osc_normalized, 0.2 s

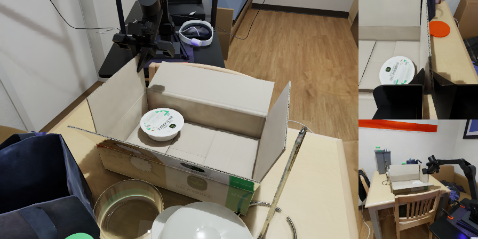R 552 -57 190, 67 -26 -69, -35 -94 1, 3. Camera 1230 71 562, -76 0 -65, 0 100 -1

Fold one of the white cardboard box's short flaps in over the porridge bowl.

[0.001, 0.013, 0.000, 0.008, -0.001, -0.002, 1.00]
